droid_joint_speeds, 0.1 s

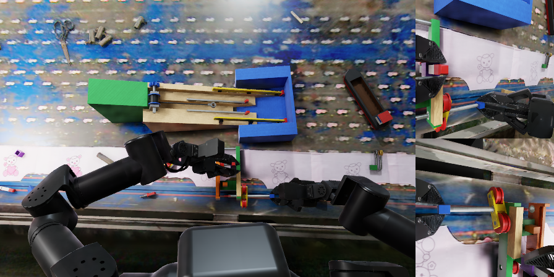R joints 3 -73 39 -132 -9 28 39, 217 -163 22, -1 51 -86, 100 1 -1, 12. L joints -43 49 -71 -119 35 39 -32, 307 -24 75, -7 -70 -71, -99 -1 11, 19. Camera 153 -7 1102, 24 7 -97, 1 -100 -7

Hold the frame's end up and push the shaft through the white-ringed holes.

[-0.03, 0.04, 0.02, -0.04, 0.02, 0.08, 0.02, 1.00, 0.00, 0.00, 0.00, 0.00, 0.00, 0.00, 0.00, 0.95]
